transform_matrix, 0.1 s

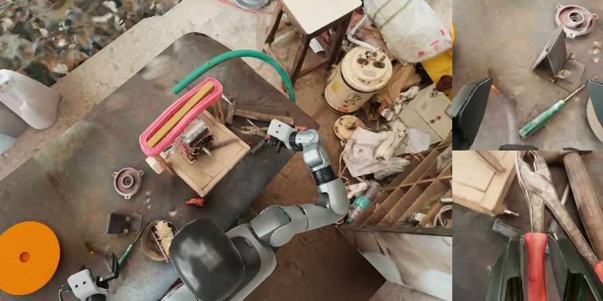R 198 -341 87, 62 31 -72, 46 -89 2, 19. L 223 288 141, 76 -28 -59, -32 -95 3, 82. Camera 66 -58 1008, 20 -15 -97, -64 -77 -1
right matrix: 0.632 0.464 0.621 0.198 0.350 -0.885 0.306 -0.341 0.692 0.023 -0.722 0.087; gripper: 0.019
left matrix: 0.563 -0.322 0.761 0.223 -0.162 -0.946 -0.281 0.288 0.810 0.035 -0.585 0.141; gripper: 0.082

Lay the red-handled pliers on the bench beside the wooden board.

right matrix: 0.608 0.507 0.611 0.193 0.380 -0.862 0.336 -0.331 0.697 0.029 -0.717 0.087; gripper: 0.000
left matrix: 0.563 -0.322 0.761 0.223 -0.163 -0.946 -0.280 0.288 0.810 0.034 -0.585 0.141
